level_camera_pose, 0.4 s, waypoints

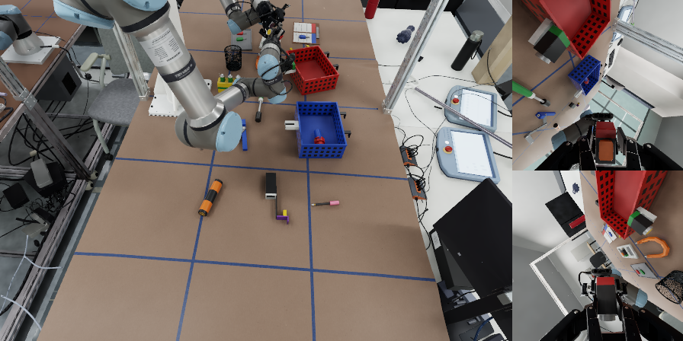R 82 724 1223, 11 16 98, -58 81 -7, 35. L 100 739 1249, 34 18 -92, 58 -81 5, 48. Camera 1014, 1 82 58, 100 -1 0
R521681556511516598442581493035 L525685562534518408558419505048

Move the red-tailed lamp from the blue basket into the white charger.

R521681556511516598442581493000 L525685562534518408558419505000
